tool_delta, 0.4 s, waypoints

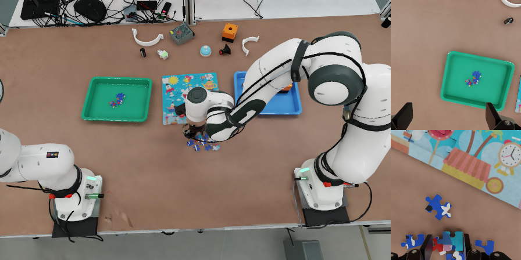R -4 1048 448, 0 100 1, 86 0 51, 42. L -513 570 743, -4 100 0, 99 4 14, 90. Camera 1076, -1 91 41, 100 1 0

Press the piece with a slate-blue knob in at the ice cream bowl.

R493500504501498505499
